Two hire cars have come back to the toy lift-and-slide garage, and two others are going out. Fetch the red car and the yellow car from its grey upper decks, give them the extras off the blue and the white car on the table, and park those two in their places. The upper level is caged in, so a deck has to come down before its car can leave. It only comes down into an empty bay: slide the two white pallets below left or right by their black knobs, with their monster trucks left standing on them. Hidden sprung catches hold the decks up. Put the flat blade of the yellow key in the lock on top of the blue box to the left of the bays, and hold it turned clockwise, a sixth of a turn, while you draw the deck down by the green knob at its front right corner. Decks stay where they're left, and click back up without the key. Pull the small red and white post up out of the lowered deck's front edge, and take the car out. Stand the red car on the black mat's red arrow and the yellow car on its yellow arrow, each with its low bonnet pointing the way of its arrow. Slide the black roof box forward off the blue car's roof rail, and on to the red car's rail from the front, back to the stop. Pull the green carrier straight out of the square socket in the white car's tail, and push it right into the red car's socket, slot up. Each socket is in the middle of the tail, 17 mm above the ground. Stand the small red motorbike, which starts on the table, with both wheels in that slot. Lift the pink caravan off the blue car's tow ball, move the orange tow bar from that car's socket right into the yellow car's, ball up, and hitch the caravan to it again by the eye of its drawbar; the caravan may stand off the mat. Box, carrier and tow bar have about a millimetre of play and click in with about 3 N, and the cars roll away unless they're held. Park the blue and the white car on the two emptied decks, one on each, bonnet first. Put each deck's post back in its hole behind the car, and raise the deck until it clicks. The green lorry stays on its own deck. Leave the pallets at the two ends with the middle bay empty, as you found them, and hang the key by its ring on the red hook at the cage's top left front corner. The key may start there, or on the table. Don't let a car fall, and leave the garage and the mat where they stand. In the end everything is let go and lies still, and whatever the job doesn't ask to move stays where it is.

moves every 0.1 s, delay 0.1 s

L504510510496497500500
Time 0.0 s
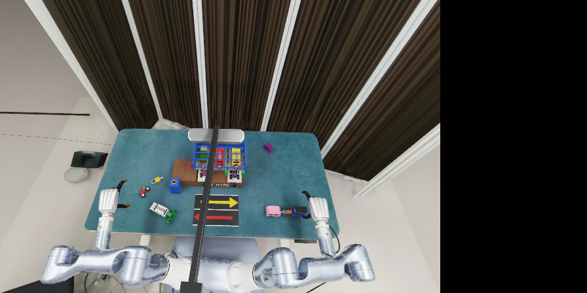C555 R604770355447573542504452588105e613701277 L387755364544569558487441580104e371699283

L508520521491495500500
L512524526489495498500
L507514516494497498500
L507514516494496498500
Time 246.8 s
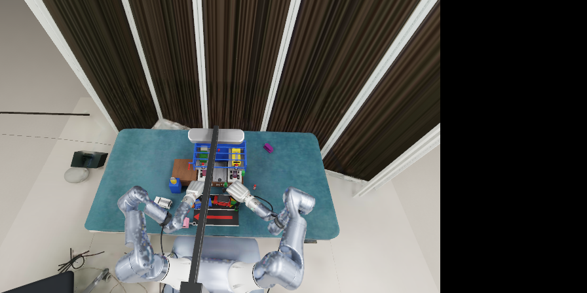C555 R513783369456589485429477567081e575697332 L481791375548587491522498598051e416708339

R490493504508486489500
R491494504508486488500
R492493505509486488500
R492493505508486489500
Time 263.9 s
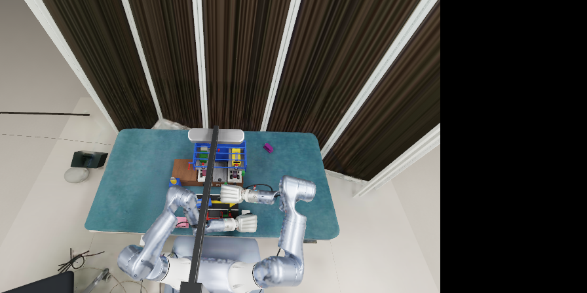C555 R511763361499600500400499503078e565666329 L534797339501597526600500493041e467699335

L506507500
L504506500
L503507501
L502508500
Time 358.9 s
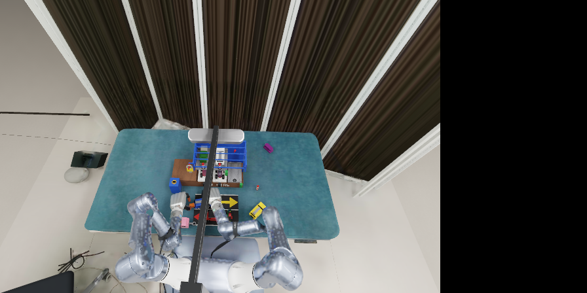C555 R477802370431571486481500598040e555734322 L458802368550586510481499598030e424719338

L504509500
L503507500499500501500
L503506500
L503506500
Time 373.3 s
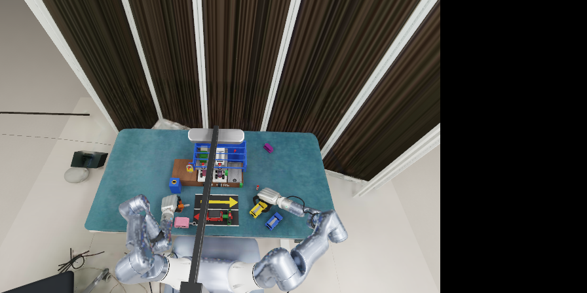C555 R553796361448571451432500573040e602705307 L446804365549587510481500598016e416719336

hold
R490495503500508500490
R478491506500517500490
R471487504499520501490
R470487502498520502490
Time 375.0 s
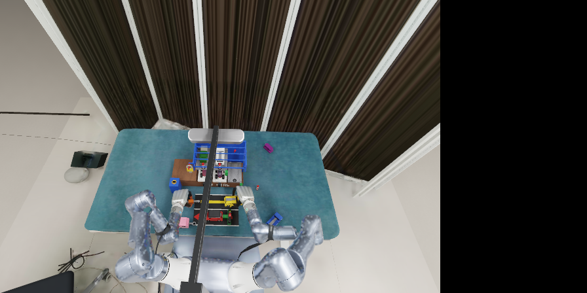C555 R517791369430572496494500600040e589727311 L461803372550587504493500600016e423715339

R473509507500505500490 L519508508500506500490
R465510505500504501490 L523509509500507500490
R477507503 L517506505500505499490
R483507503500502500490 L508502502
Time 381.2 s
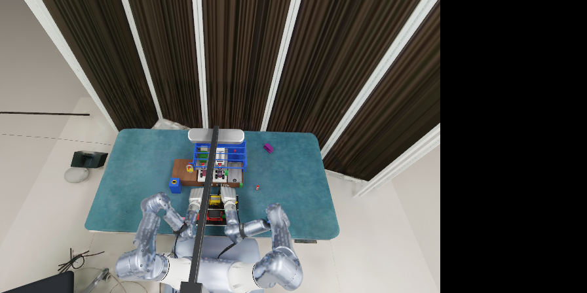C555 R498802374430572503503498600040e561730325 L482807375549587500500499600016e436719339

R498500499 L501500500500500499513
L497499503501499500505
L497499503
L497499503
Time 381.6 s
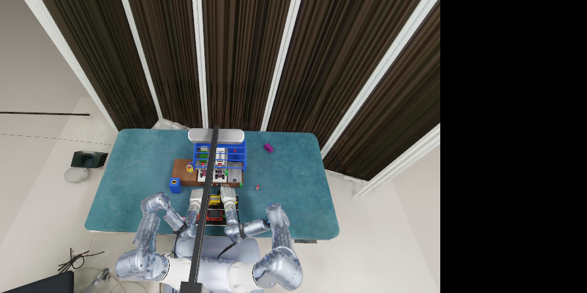C555 R497802374430572503502498600040e561730325 L483808374550587499501501600026e436719339

L497499503
L492488503501500501534
L488476503501500500534
L479471495500498498518
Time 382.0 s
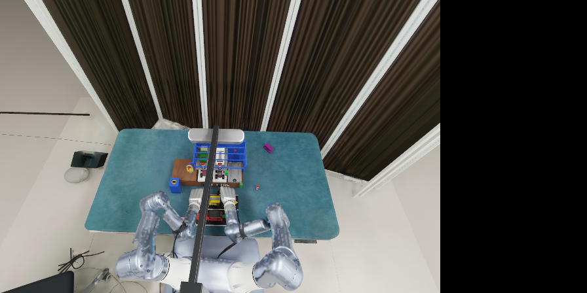C555 R497802374430571502502499600040e561730325 L482805373550587498502501600049e434717340

L473473485499497496506
L469484479498497495500
L470491478499498495500
L471495477499498495500
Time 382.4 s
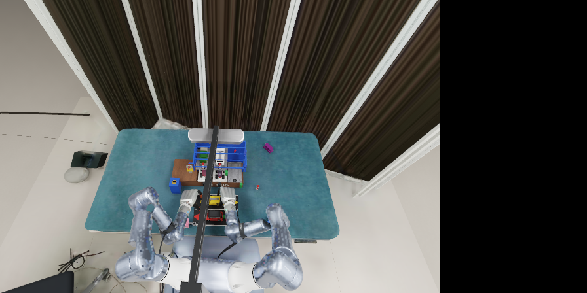C555 R497802374430571502502499600040e561730325 L472796366556583497500504600057e425712341

L481496486499498497500
L479497487501499497500
L475495483502501495500
L467497478501501496500
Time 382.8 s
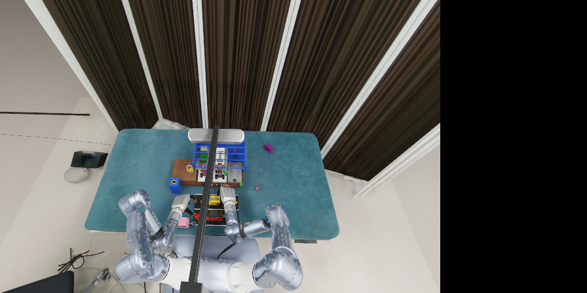C555 R497802374430571502502499600040e561730325 L464794359562578497500505600057e416713338

L479497487
L479499487502500496500
L476498484502501494500
L471500483502501496500
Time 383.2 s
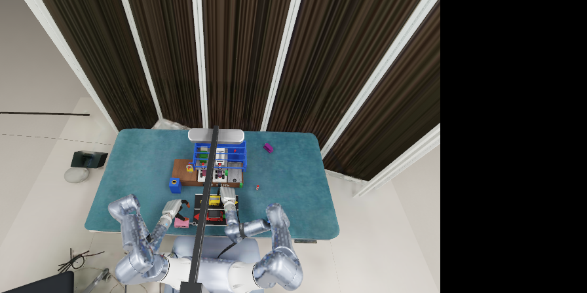C555 R497802374430571502502499600040e561730325 L455793351568573496501504600058e407715334

L477499487502500496500
L486500493
L490504495501500499500
L491506495502501497500
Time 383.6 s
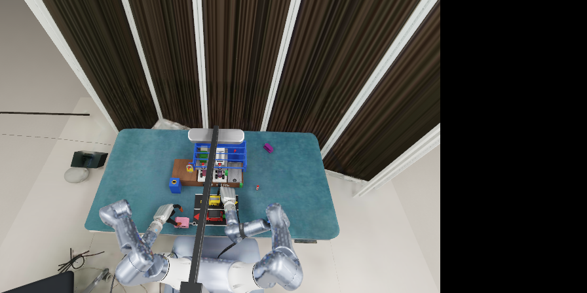C555 R497802374430571502502499600040e561730325 L448793347572569497502502600058e400717329

L489508494
L492507495501500498500
L493506496
L493506495501501499500
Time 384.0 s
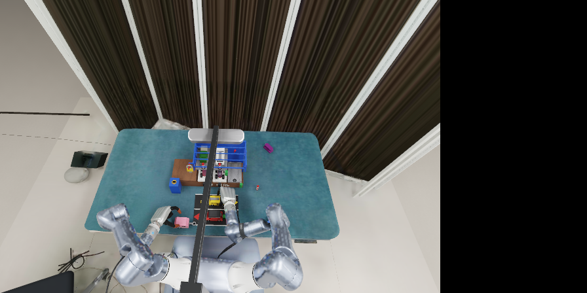C555 R497802374430571502502499600040e561730325 L445795345575566497503501600058e398719326

L494505496501501498500
L494505496
L495504497
L496502499
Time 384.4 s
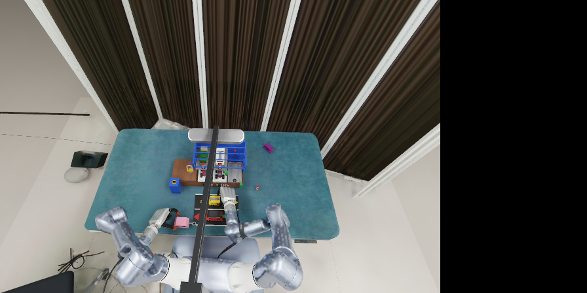C555 R497802374430571502502499600040e561730325 L444797343576564497504500600058e396721324

L497501500
L497500501
L497500501
L498501500
L498501500
L497500501
L497500501
L497500501
L497500501
L497500501
L498500501
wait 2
L503506501
L507511502
L509511501
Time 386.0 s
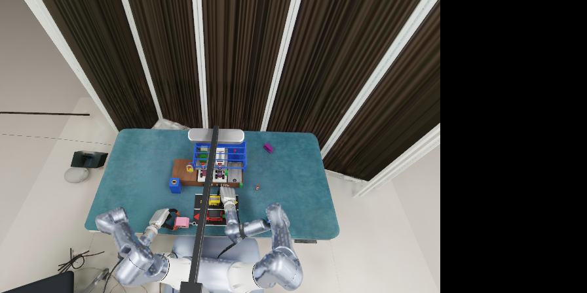C555 R497802374430571502502499600040e561730325 L444799343576565497504500600058e397722323

L507509501500500499500
L504506501
L502504500
L501502500500500500468
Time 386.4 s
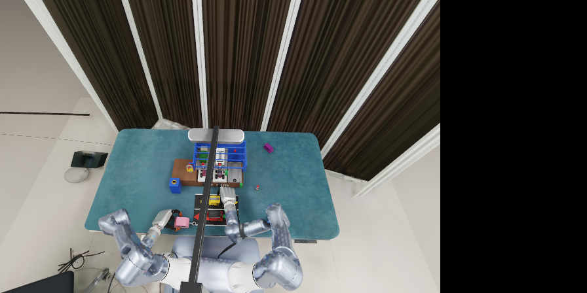C555 R497802374430571502502499600040e561730325 L447802343576564497504500600058e398725323

L501501501500500500468
L500500501500499500488
L500500501500499500491
L500500501500500500491
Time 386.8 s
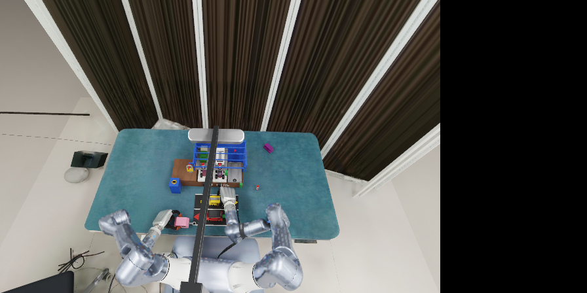C555 R497802374430571502502499600040e561730325 L447802343576564497504500600043e398725323

L500500501500500500491
L500497500
L500494500
L500485501
L500477501
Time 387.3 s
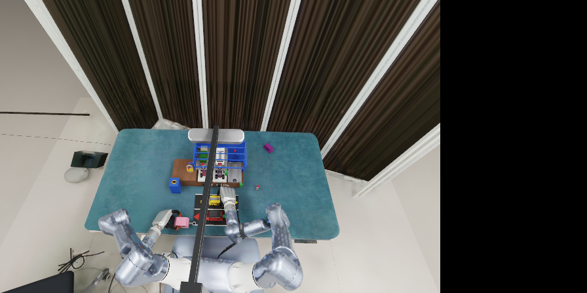C555 R497802374430571502502499600040e561730325 L447801343576564497504501600043e398724323

L500484502
L500495502
hold
hold
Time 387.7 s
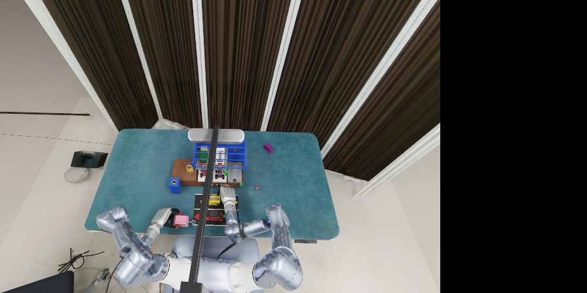C555 R497802374430571502502499600040e561730325 L447796343576564497504500600043e397721325

hold
L504499515501498499490
L507498529501495498490
L507496531501495498490
L507497530501495498490
L508498533501495498490
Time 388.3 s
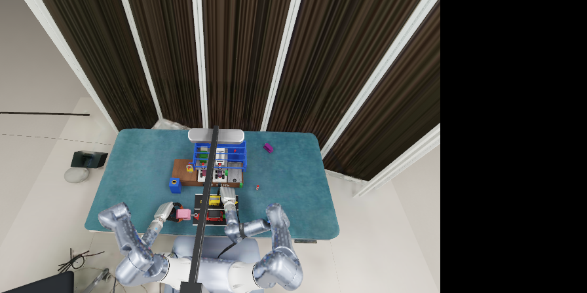C555 R497802374430571502502499600040e561730325 L449795353578563501498500600043e399719328

L507498530501496498490
L506498526501496498490
L505498522500496498490
L505498519501497498490
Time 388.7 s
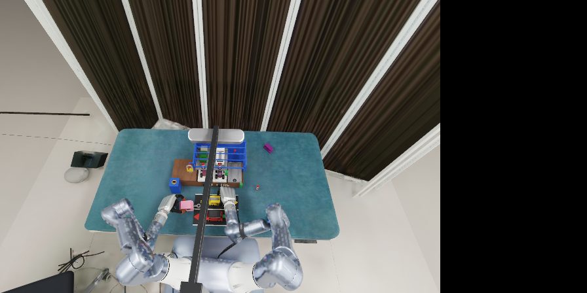C555 R497802374430571502502499600040e561730325 L452795364579560507492499600043e402716331

L504499516501498499490
L503499511
L504501507500499499490
L503503506
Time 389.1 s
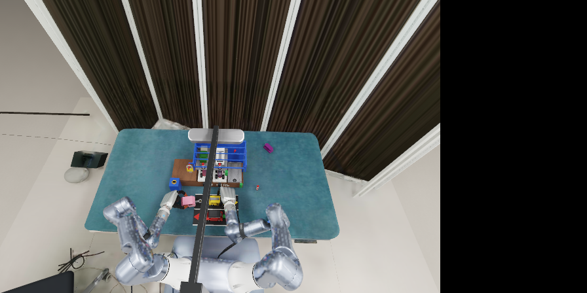C555 R497802374430571502502499600040e561730325 L454795369580559509490499599043e404716332

L505504506
L505503506500499499490
L505503505
L504503505
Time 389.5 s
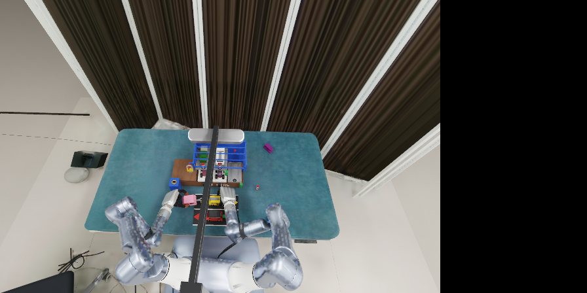C555 R497802374430571502502499600040e561730325 L455796371580559510488499599043e405717332

L503502503
L502500502
hold
hold
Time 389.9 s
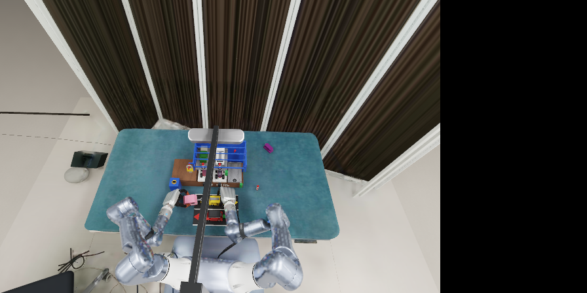C555 R497802374430571502502499600040e561730325 L456797372580559510488499599043e406718332

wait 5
L499500498500498500490
L499501497500497500490
L499501496500497500490
L498501496500497500490
L498503497
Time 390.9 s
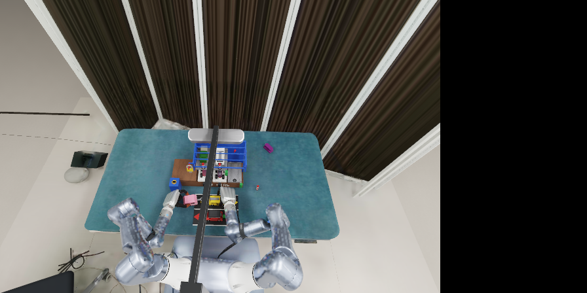C555 R497802374430571502502499600040e561730325 L456797371580559513485499599043e406719332

L499505498
L499506500
L500507499
L500507499
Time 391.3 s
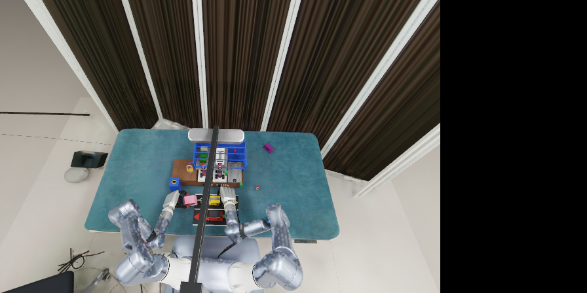C555 R497802374430571502502499600040e561730325 L456799371580559514484499599043e406721331

L500507499
L499507499
L499507498
L499505498
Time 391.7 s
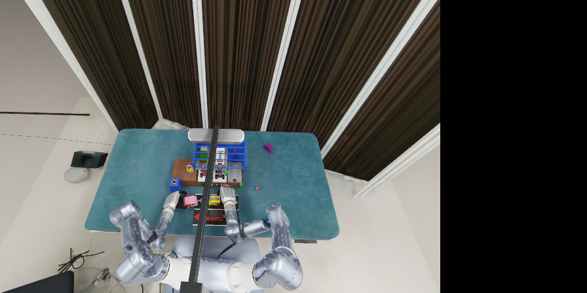C555 R497802374430571502502499600040e561730325 L456802371580558514484499599043e407723330

L500502498
hold
hold
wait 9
R500500500500500500523 L500501500500500500522
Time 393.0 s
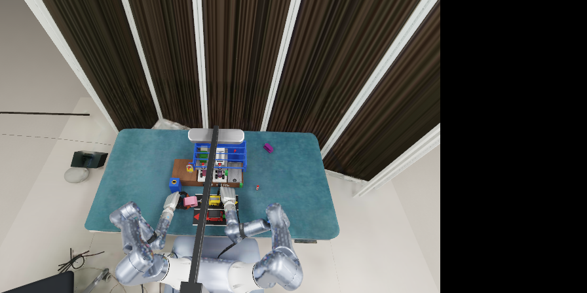C555 R497802374430571502502499600040e561730325 L456802371580558514484499599043e407724330

R500500500500500500523 L500501500500500500522
R500500500500500500511 L499501500500500500511
L499499501500500500505
hold
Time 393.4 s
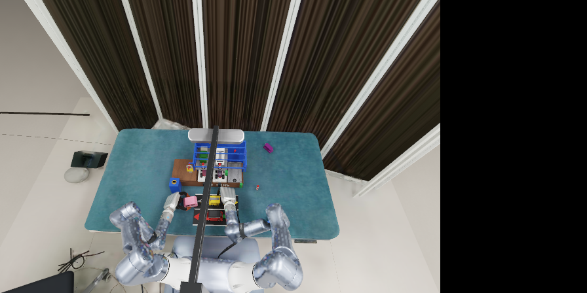C555 R497802374430571502502499600051e561730325 L456803370580559514484499599053e407724330

hold
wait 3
R507489500500500500507 L494491500
R514478499500500499507 L487483498
R525477499504498493505 L489486500
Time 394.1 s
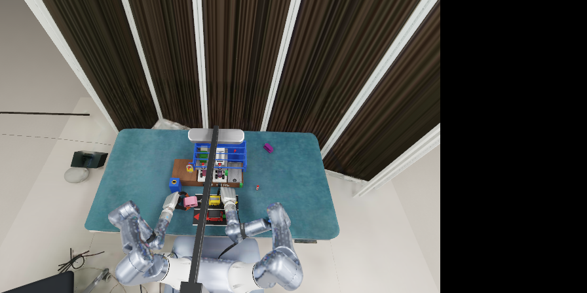C555 R498799373430572501501499600054e562729325 L455800370580558513484500599053e406722330

R531481496507494488500 L495494500
R532488493507492485500
R531492494508492484500
R528495493508492484500
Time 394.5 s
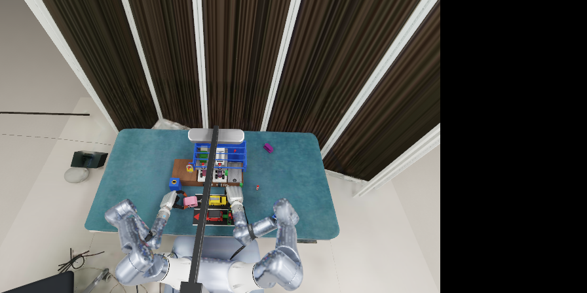C555 R510793370444583502492492599055e568723327 L453798370580558514484499599053e404719330

R528496492508492484500
R528496492508492484500
R528496491508492483500
R529496489507492483500
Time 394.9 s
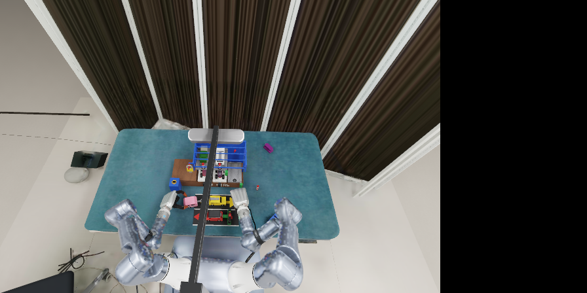C555 R521792367465593506477485596055e570721328 L453798370580558514484499599053e404719330

R528496487507493484500
R529496486507493483500
R530497483507493483500
R529497480506494483500
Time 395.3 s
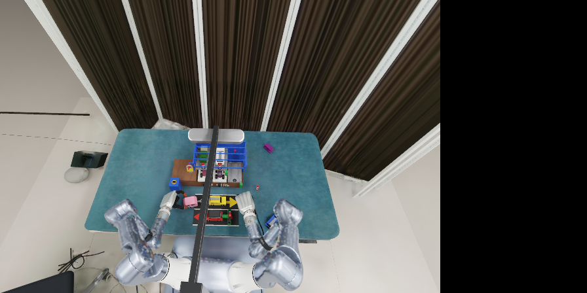C555 R533790361488598514463483591056e571721327 L453798370580558514484499599053e404719330

R529497478506494483500
R516499486503496491500e515510488
R517501486503497491500e520512485
R524500483506496486500
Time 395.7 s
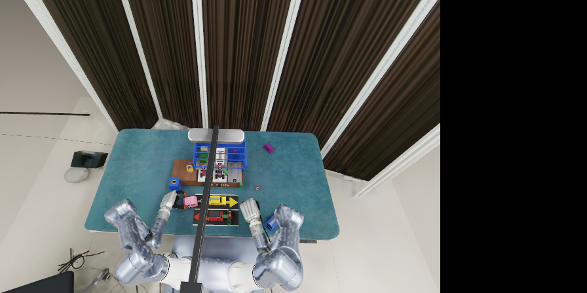C555 R542789354507598520452486587056e573725324 L453798370580558514484499599053e404719330

R527502480507495483500
R524503480507494484500e513517479
R522505482507494484500e517517475
R522508482507495484500
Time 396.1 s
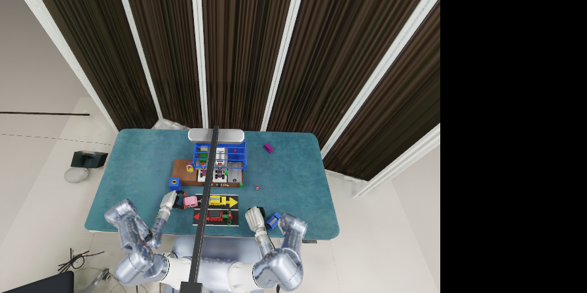C555 R552789346528591531443490581056e577732317 L453798370580558514484499599053e404719330

R519509483507494484500
R516508486507495487500e512513476
R512506490506496490500e517507477
R511508494503498493500
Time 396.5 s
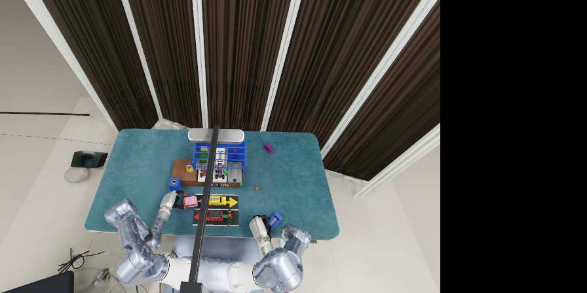C555 R559793340543580541435496576056e580738308 L453798370580558514484499599053e404719330

R510507498502498495500
R508507499502498495500
R506506499502499496500e515500484
R505506498502499497500e518498481
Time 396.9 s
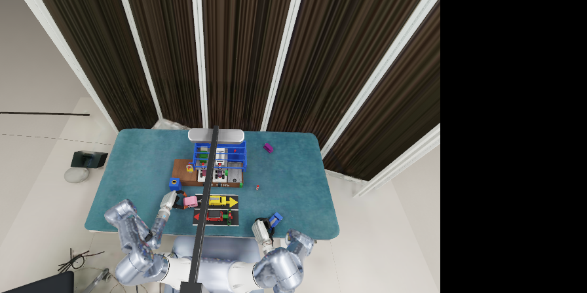C555 R562795338548576545433498574056e583739303 L453798370580558514484499599053e404719330

R509505499502500497500
R508505500502499496500
R505503500501499497500
R502502499e508498492
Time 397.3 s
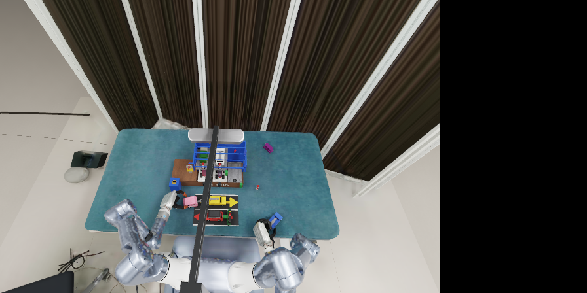C555 R564797338550572547432499573056e587739298 L453798370580558514484499599053e404719330

Re507498493
R503500501
R502500501
R502500501
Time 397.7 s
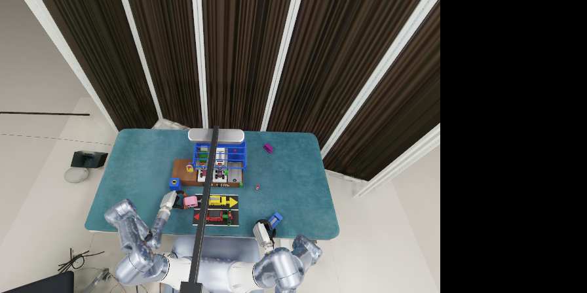C555 R564798337550572547432500573056e588739296 L453798370580558514484499599054e404719330

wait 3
R504505503
R506511506
R505511506
R503509504
R501506502e503501492
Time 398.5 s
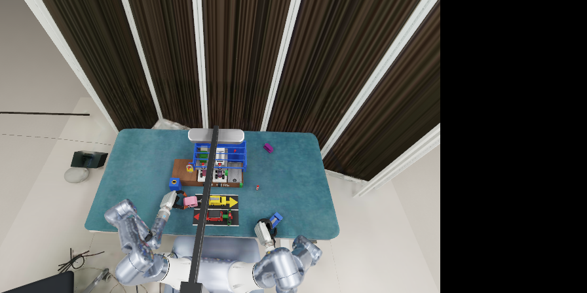C555 R567801339551572547432500573056e588739295 L453798370580558514484499599054e404719330

R500504501e503501492
R501502501500501500468
R501500501500501500468
R500500500500500500489
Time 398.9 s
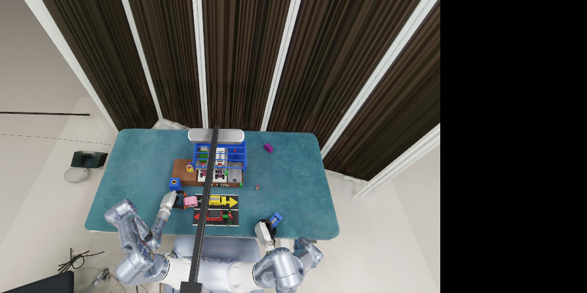C555 R567803340551572547432500574042e589739293 L453798370580558514484499599054e404719330

R499500499500500500492
R499500499500500500492
R500500500500500500492
R499497500
R499494500
R500485500
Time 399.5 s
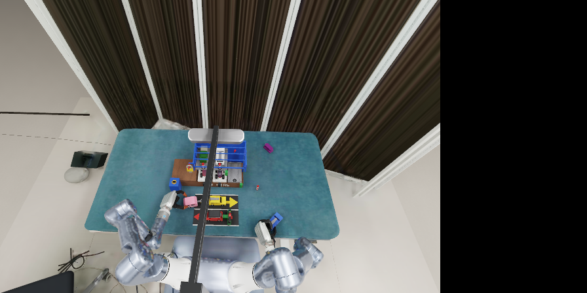C555 R567802340551572546433500574040e589739294 L453798370580558514484499599054e404719330

R500477501
R499484501
R499494501
hold
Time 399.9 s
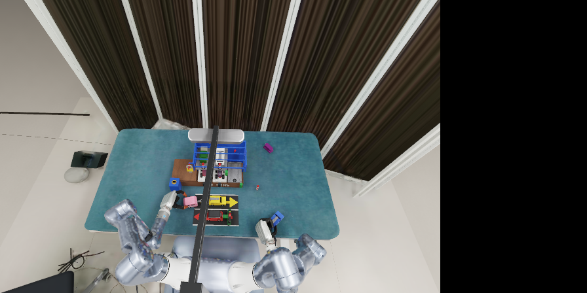C555 R567797340551572547433500574040e591736297 L453798370580558514484499599054e404719330

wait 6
R482488508500493500490
R465476517500486500490
R462476518500485501490
R469481515500488500490
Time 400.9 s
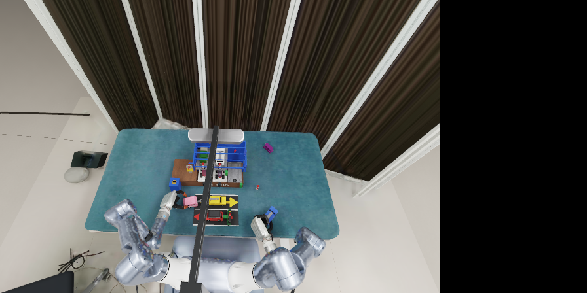C555 R558790344545572553424500565040e591732303 L453798370580558514484499599054e404719330

R472483514500489500490
R482490509500493500490
R482491511500493500490
R476490514499490500490
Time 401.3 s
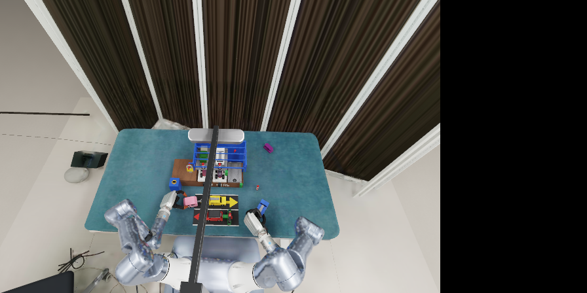C555 R549784350538571559416500554040e589725312 L453798370580558514484499599054e404719330

R472486518500488500490e494476521
R483491511500493500490e498485511
R482493513500493500490
R475493517499490500490
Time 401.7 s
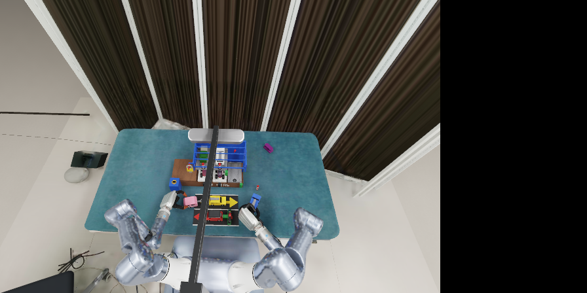C555 R540780356530572563410500543040e587718319 L453798370580558514484499599054e404719330

R471489521501488500490
R483493513501492499490
R484494515501492499490
R477495519500490500490
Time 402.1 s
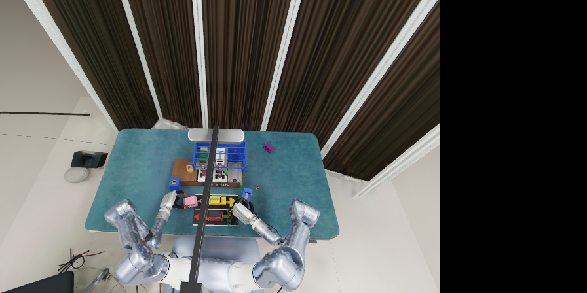C555 R531777362521572566405499530040e583711325 L453798370580558514484499599054e404719330

R473491524501488499490
R483495515501492499490
R487499519502492499490
R484506526500489500490
